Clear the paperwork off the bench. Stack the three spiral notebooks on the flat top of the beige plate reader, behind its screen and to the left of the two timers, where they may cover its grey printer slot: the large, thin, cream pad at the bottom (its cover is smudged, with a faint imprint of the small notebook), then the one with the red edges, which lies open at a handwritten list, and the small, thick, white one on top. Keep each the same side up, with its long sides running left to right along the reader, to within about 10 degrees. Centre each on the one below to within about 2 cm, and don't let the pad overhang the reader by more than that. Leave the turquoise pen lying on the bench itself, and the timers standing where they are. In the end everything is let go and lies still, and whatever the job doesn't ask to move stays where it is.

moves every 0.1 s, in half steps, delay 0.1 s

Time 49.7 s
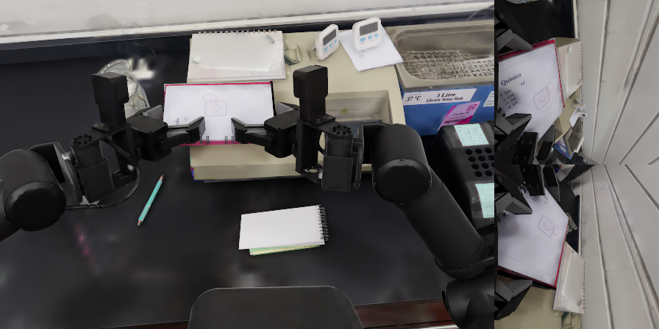C557 R498652386438536570579526556096e588669303 L469651385555535576583474451095e378629283

R495478551497494503500e475476531 L533488553496506499500e529514558
R492484554496494502500e471476533 L531492559494506498500
R491480553496496505500 L531494553495506496500
R492478554496496505500 L532492554497506497500
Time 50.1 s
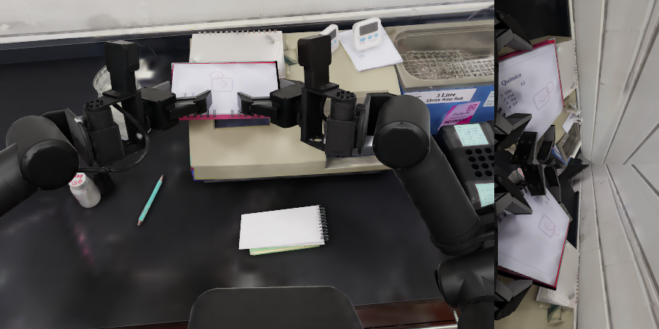C557 R500651399438538569579528555096e585663309 L471650398556537574583473452094e384629294

R493484557497494503500 L531494559494506498500
R491484553497494503500 L531492556494504498500
R488486553496496502500 L528494556496504499500
R488488559 L530498560496506499500
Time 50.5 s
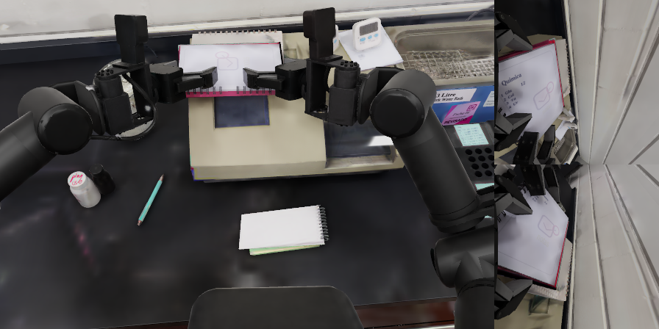C557 R503650412438540568579530554095e582656315 L473649411556539573583471452094e391629303

R485488545497494503500 L527500548497504497500
R482496542497494503500 L524506545e542510537
R481502550 L522514551498506499500
R479510545 L520522547497506497500
